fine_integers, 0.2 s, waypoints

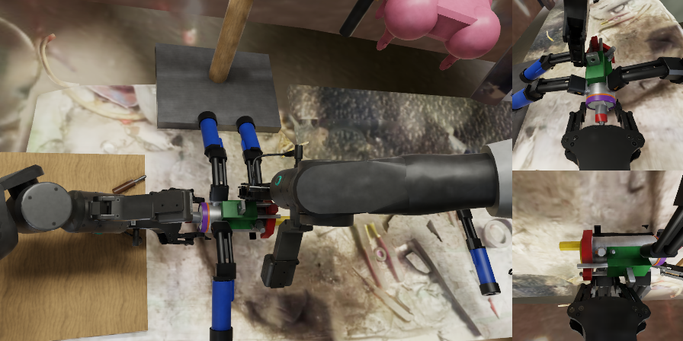R 425 -25 79, 39 1 -92, 1 100 2, 31. L 396 74 37, 12 -87 -48, -96 1 -27, 51. Camera 154 193 707, 43 -30 -85, -11 -95 28
42464,-2455,7924,224,27428,206,3099,39593,7405,3676,14959,-17756,11616,5130

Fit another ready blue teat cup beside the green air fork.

42113,-2475,7630,182,27522,171,0,39619,7401,3653,14966,-17758,11617,1004
